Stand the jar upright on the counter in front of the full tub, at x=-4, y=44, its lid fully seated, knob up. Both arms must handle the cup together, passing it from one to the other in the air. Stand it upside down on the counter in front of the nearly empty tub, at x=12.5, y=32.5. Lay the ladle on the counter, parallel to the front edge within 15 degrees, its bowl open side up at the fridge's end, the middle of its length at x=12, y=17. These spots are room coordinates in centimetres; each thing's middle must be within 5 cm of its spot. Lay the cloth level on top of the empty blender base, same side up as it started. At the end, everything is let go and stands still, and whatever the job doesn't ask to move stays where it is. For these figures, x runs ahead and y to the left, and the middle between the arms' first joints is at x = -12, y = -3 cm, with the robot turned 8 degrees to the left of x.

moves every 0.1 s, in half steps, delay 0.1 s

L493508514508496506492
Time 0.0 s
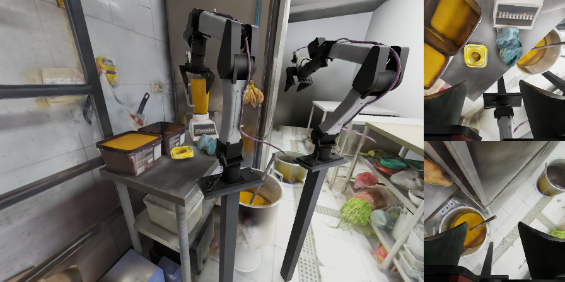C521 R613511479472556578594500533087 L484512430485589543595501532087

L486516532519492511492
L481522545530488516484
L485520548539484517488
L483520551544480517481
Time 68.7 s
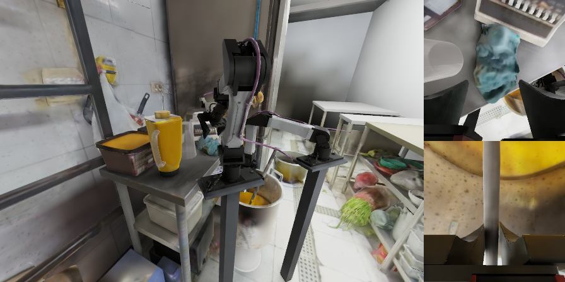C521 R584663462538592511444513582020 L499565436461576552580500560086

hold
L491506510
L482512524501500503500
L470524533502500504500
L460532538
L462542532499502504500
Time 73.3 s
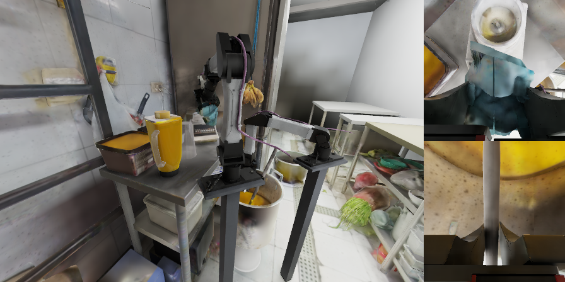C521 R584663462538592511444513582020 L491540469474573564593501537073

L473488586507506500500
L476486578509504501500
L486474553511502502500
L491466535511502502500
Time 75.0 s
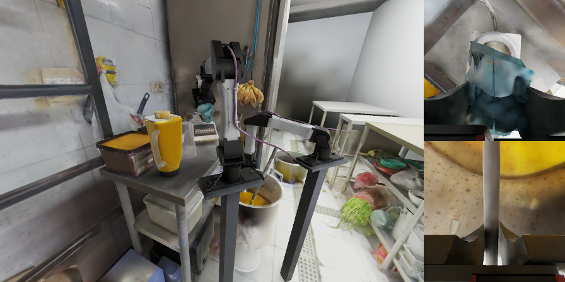C521 R585662461541591509446516582020 L486539484476571566594500534073

R503424481507544486490 L489528509
R491422489513556492490 L488530514
R484430492518564498490 L488528518
R485448483517570504490 L489518527
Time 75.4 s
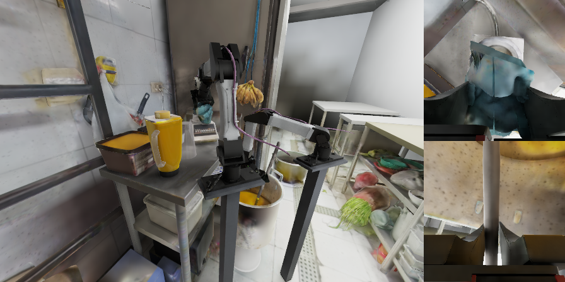C521 R590651456554584499464524590020 L484542486476571566594500535073

R493458474512574503490 L486502534
R497468469509576504490 L488494535
R491472467508576506490 L488496533
R484474467508578506490 L489500531
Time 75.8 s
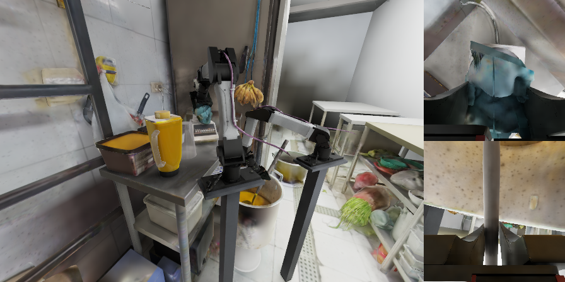C521 R591645452554583487494519598020 L482543492476571566594500535073

R478470468507578504490 L488504528
R476468467505578503490 L489508524
R471466468504578501490 L492508519
R467460466504578501490 L494508513
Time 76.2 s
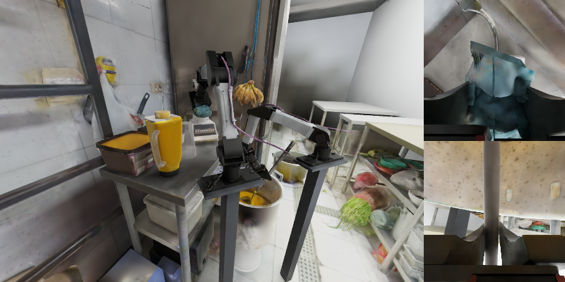C521 R591642448549583472527516595020 L480543497476570567594499535073

R463454465504578498490 L497510508
R458444462502578497490 L499510502
R460434456499578494490 L500510500
R459424450499576494490 L500508500
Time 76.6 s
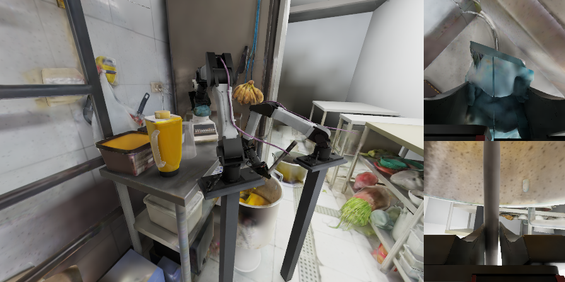C521 R587636444540582460557511581020 L480544499476570567594500535073

R457414449499576494490 L500508500
R457404449499570497490 L500508500
R459400450499564497490 L499508497
R464396449500560500490 L501508498
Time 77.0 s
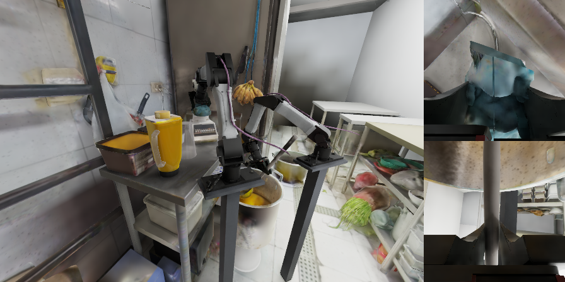C521 R583624437530582452579507560020 L480544499476570567594500534073

R470396448500556500490 L499508497
R470396448500558500490 L499506497
R468398452501560503490 L499506497
R460402452502566501490 L499506497
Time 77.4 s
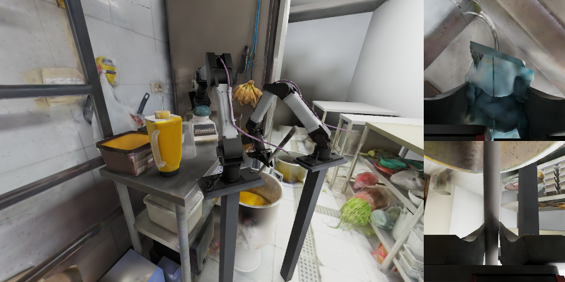C521 R580608431518585450592504540020 L480544499476570567594500534073

R454404454502570501490 L499506497
R448410455502572501490 L499506497
R448414455503572499490 L499506497
R451426458498566499490 L499506497
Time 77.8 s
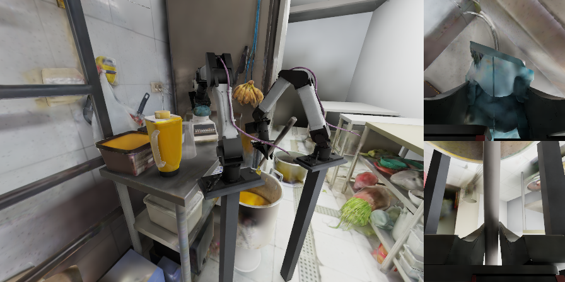C521 R575594426503588454599503513020 L480544499476570567594500534073

R458436462497560498490 L501506498
R469458472493544500490 L499504497
R480474479490530500490 L499504497
R487486484489518502490 L501506498
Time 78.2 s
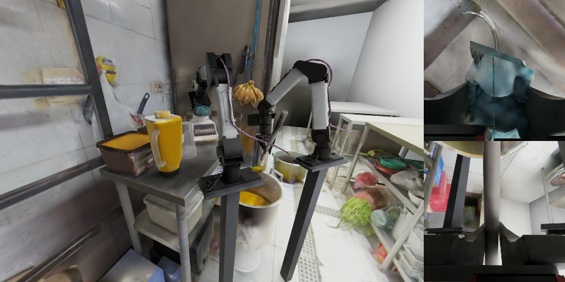C521 R571585423494591458599502489020 L480544499476570567594500534073

R491490484491512503490 L501504498
R491490484491510503490 L501504498
R490490486491508506490 L501504498
R491490489494506506490 L498504499
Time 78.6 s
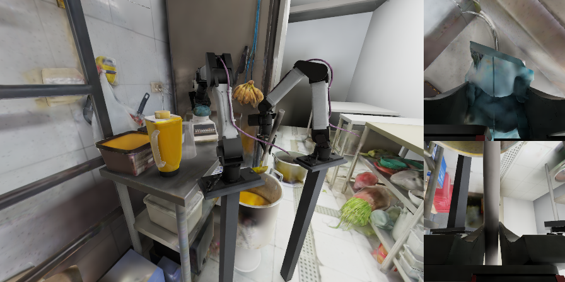C521 R571585422493590457599501485020 L480544499476571567594500534073

R492492494497504505490 L500504500
R494496498 L500504500
R496498499
hold
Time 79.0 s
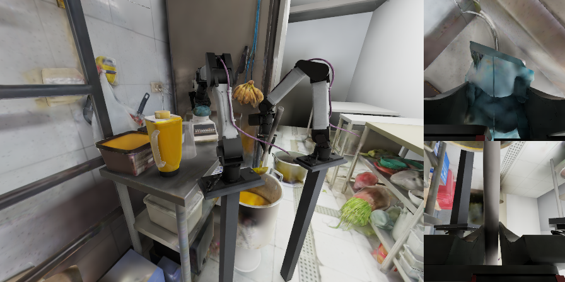C521 R569584421490589455598502482020 L480544499476571567594500534073

hold
hold
hold
L500502500500500500514
L500502500500500500514
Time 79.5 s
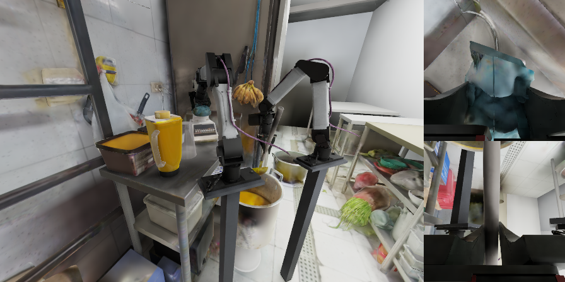C521 R569584421490589455598502482020 L480544499476571567594500534075

L500504500500500500509
L504504501
L504502501
L504504501
L504502501
L503504499
L503488495
L503474492
L505450486
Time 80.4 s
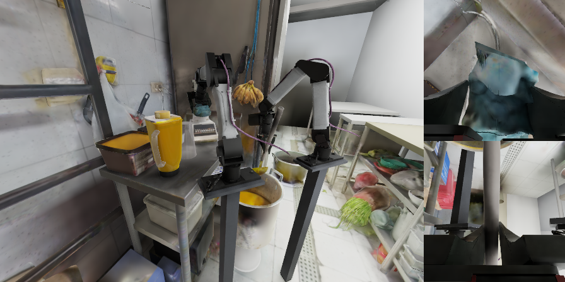C521 R569584421490589455598502482020 L479544499476571566594500534086

L506426485
L508390484509500504500
L513366477517500504500
L514352454521500505500
